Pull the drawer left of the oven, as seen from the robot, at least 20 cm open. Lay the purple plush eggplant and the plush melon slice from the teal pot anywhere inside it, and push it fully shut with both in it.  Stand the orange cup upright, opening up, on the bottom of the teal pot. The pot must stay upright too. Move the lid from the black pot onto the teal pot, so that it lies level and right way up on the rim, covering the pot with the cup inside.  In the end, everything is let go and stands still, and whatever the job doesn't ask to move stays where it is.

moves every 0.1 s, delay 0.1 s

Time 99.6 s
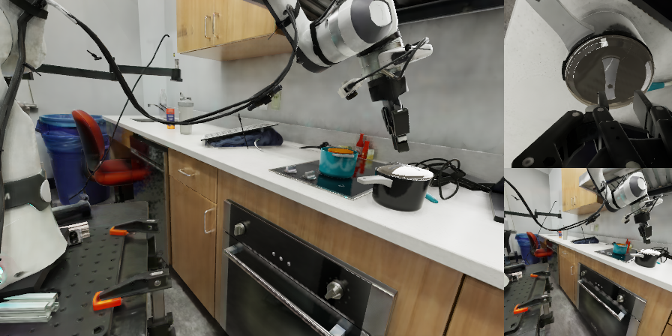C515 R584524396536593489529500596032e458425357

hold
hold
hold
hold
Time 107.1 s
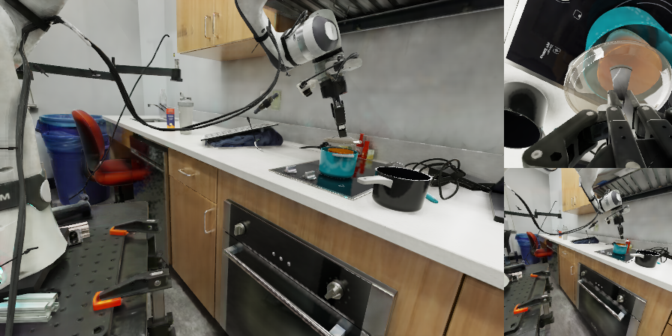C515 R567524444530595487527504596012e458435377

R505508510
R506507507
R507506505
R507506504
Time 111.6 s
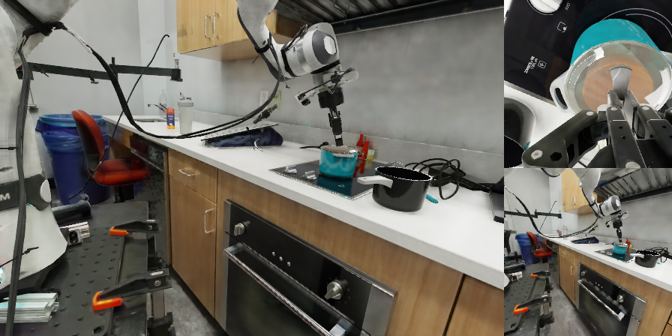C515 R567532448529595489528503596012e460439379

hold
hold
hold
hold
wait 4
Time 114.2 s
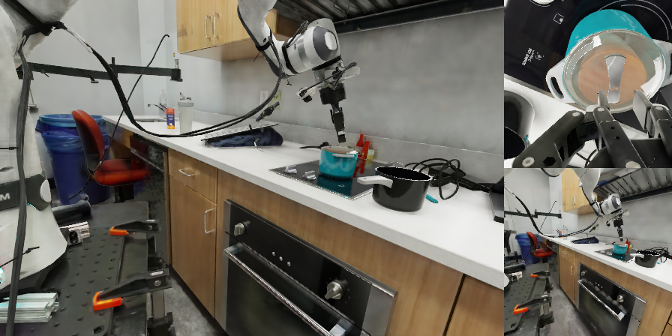C515 R569527449531594490528501596031e460438379

R474479481499499503540
R470486478499499503540
R470491478499499503540
R473493480500499503538
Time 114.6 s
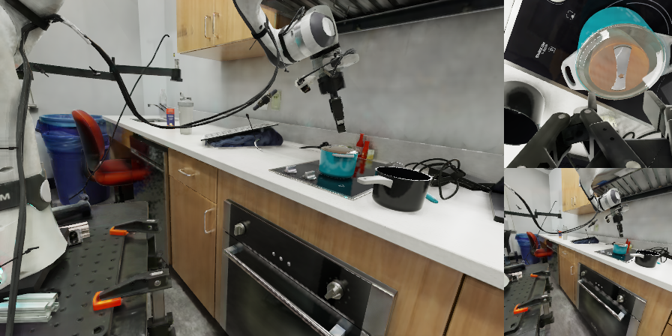C515 R566521446531594489528502596055e456432376

R476495483501499503529
R479496487502499502521
R481497489502499502512
R482498491
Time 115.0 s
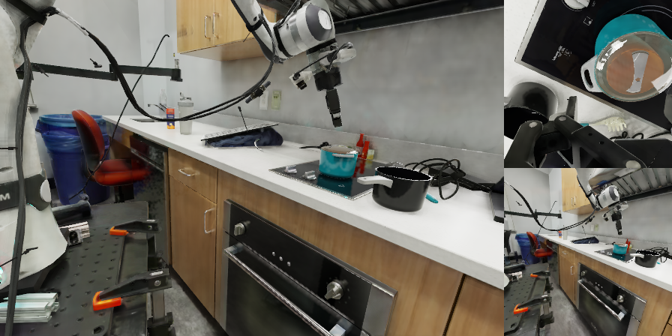C515 R561519441531594487528504596087e453427374

R482498492
R483498493
R486498495
R488499496503500502500
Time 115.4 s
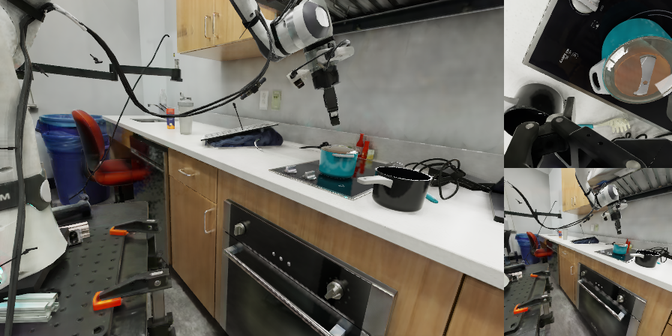C515 R559518439530594487528504596089e451425372

R490500498503500502500
R491501499503500502500
R491501500503500502500
R491501501503500502500
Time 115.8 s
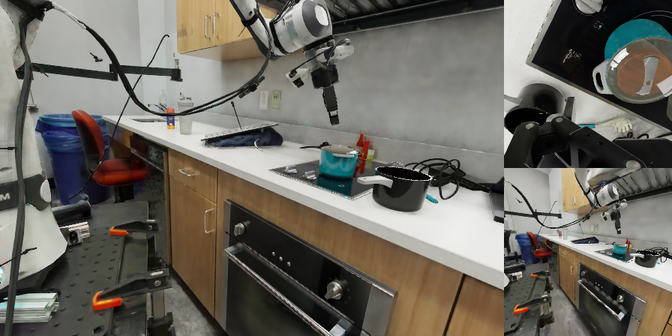C515 R558517438530594487528504596089e451424371

R492500500
R494499499
R497499499
hold
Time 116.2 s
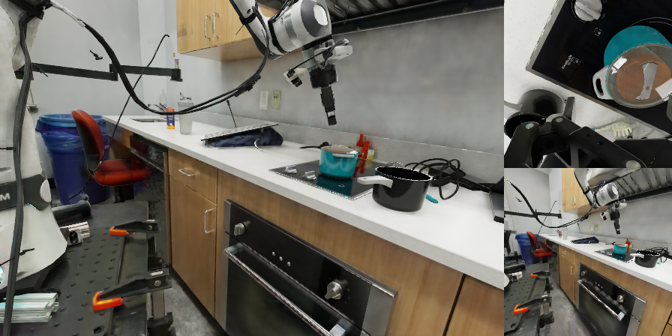C515 R557518438529595489528502596089e450423370

hold
hold
hold
hold
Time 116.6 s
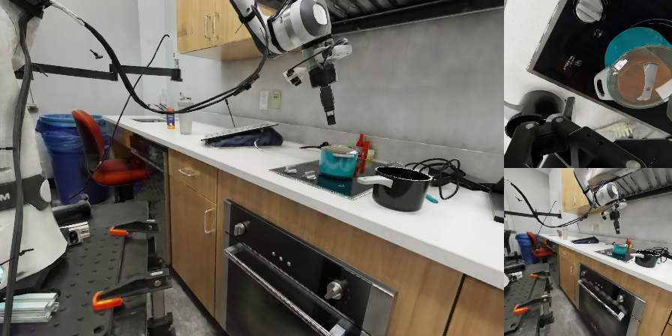C515 R556517438529595489528502596089e450422370

hold
hold
hold
hold
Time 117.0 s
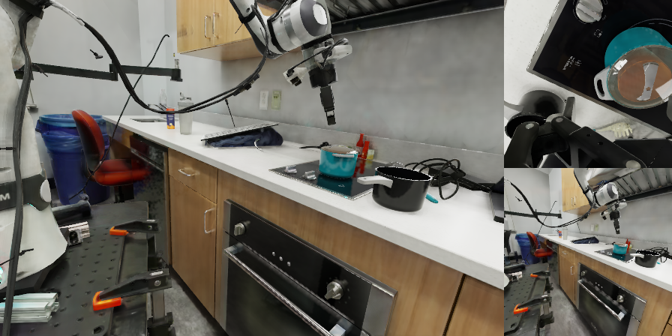C515 R556517438529595489528502596089e450422370

hold
hold
hold
hold
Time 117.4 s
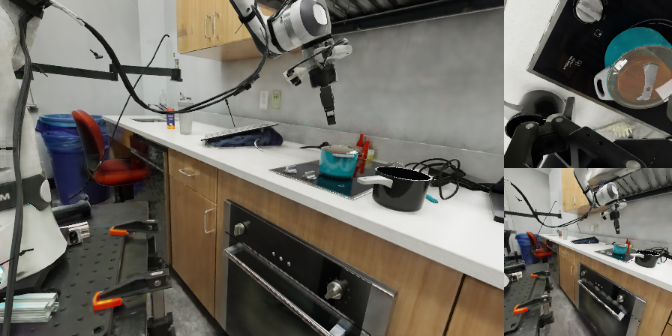C515 R556517438529595489528502596089e450422370

hold
hold
hold
hold
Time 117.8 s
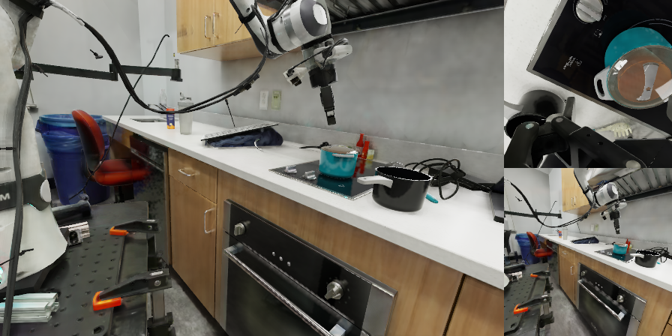C515 R556517438529595489528502596089e450422370

done
